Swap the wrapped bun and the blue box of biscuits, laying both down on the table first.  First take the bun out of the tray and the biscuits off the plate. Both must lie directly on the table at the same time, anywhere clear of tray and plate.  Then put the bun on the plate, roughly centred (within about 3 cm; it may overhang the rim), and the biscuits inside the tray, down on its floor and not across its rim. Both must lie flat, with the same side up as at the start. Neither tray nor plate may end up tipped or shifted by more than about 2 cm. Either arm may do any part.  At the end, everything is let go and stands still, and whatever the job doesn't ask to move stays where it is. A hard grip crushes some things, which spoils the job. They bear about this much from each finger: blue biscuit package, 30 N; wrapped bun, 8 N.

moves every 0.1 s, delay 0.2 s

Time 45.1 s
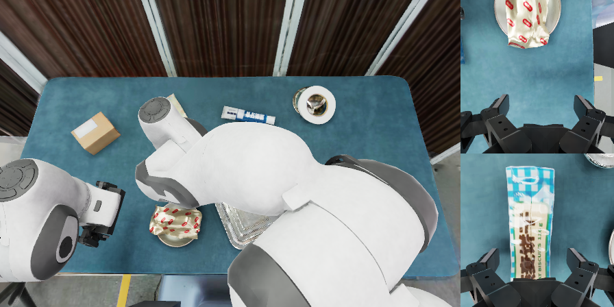C567 R460704321502600499485499401081e523571251 L420676276500600500483500401085e424545180

R497505502501500501471
R498503502500500501481
R499501501500500501491
hold
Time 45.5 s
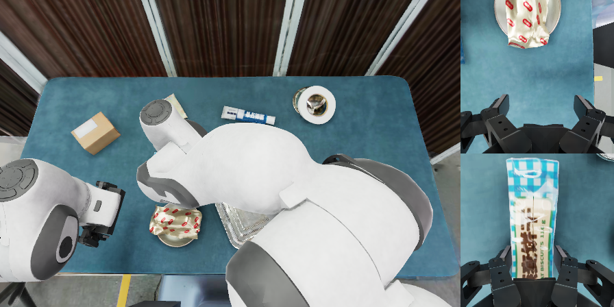C567 R459705321501600500485500401043e522572252 L420676276500600500483500401085e424545180

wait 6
R500495500
R500490500
R500478500
R500467499
R501451497
R503438494
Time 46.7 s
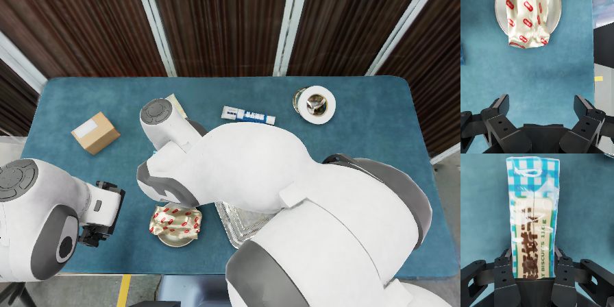C567 R458704323499600501484501401043e523571251 L420676277500600500484500401085e424545180

R504435492
R505438490497499499500
R506453489497499499500
R506466488497498499500
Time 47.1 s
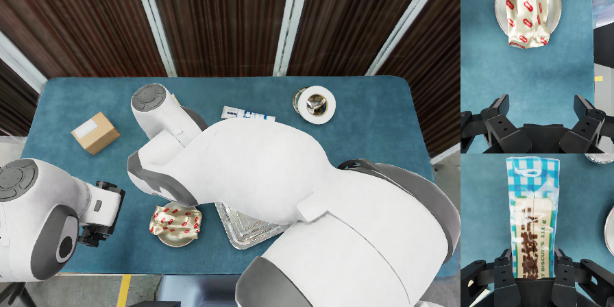C567 R457689324499600503483502402043e525566247 L420676277500600500484500401085e424545180

R506480488497498499500
R506488488496498499500
R507492488496498499500
R507492488496498499500
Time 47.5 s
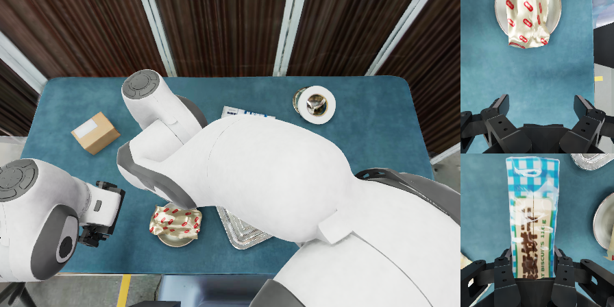C567 R457682324499600503483503402043e526563244 L420676277500600500484500401085e424545180

R506492489497498499500
R505492489497498499500
R505492490497498499500
R504493492
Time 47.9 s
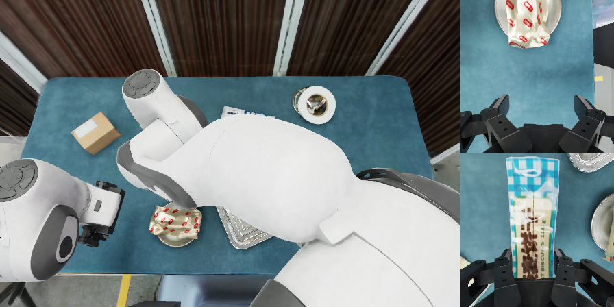C567 R458682323500600501483501401043e527562244 L420676277500600500484500401085e424545180

R504495495
R503498497
R501501499
R500502500
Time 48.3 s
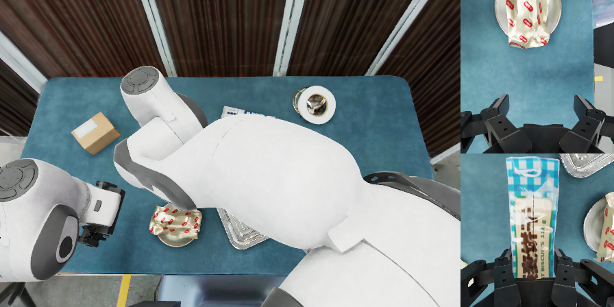C567 R459680322500600499485500401043e527561243 L420676277500600500484500401085e424545180

R499502501
R499502501
R498501502
R498501502
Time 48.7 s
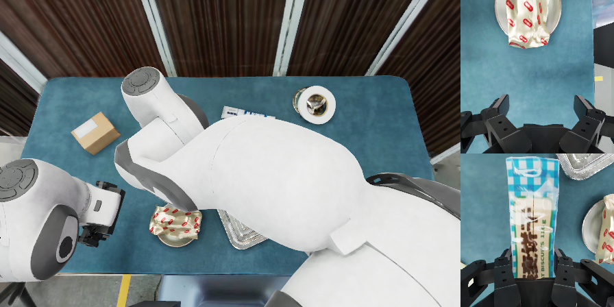C567 R459680321501600499485499401043e528561242 L420676276500600500484500401085e424545180

R498501502
R498501502
R498501502
R498501502
R504501499501499500500
R510501495501497500500
R524501488501494500500
R536500481501491501500
R541498478501490501500
R546495474501488501500
R547494471502488501500
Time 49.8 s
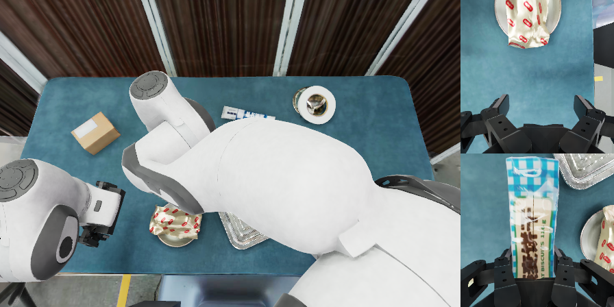C567 R467682318501600498493498400043e531558239 L420676276500600500484500401085e424545180

R548494469502487501500
R538494474502490500500
R538494474502490500500
R539495473502489501500
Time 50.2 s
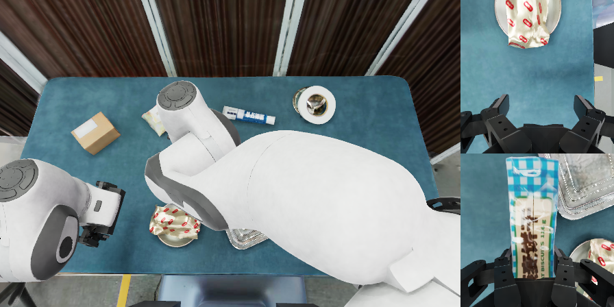C567 R479682311501600498504498400043e536553233 L420676276500600500484500401085e424545180

R543496472501488501500
R537496476502490501500
R539495476502490501500
R539495475502489501500
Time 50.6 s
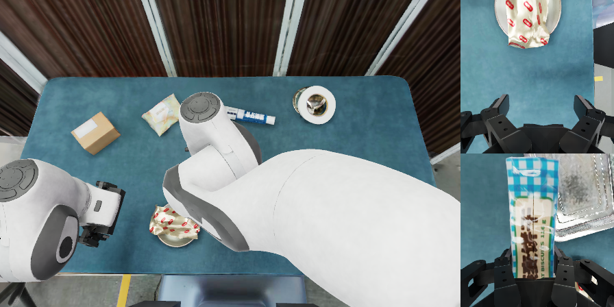C567 R489682305501600498514498401043e540549226 L420676276500600500484500401085e424545180

R543496472502488501500
R536496477502490500500
R538499477502490500500
R539502477503489500500
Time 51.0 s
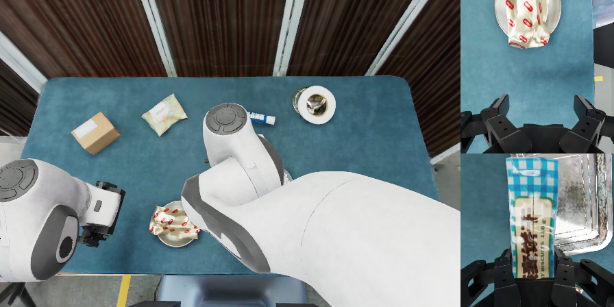C567 R499682300500600498524498403043e543547220 L420676276500600500484500401085e424545180

R543506476502488501500
R536505480502491501500
R532514483502493501500
R528523486503494501500
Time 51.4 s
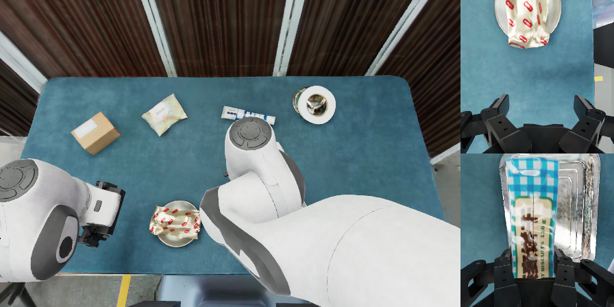C567 R509684294501600498534498406043e545545215 L420676276500600500484500401085e424545180

R524528488502495501500
R519532491502496500500
R512533495
R507527499
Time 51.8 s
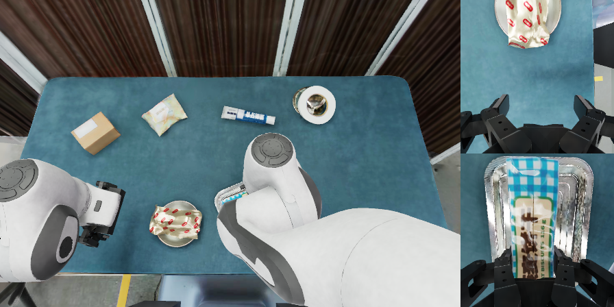C567 R516689290500600499538499408043e546545215 L420676276500600500484500401085e424545180

R504525501
R503523503
R503517503
R502517503
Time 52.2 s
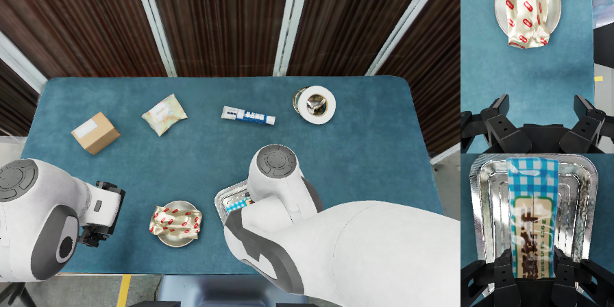C567 R517697289500600499540500409043e545546221 L420676276500600500484500401085e424545180

R502515503
R501515504
R501513504
R501513502
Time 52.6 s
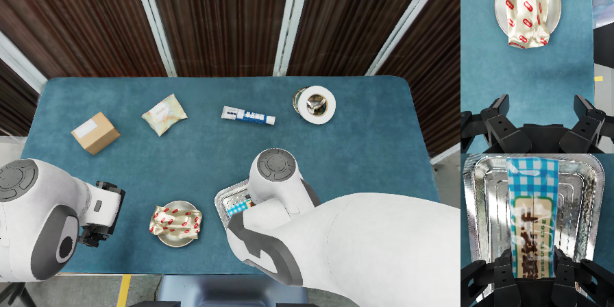C567 R517700289500600499541500409043e545548225 L420676276500600500484500401085e424545180

R501513501
R501513500
R501511500
R500509501
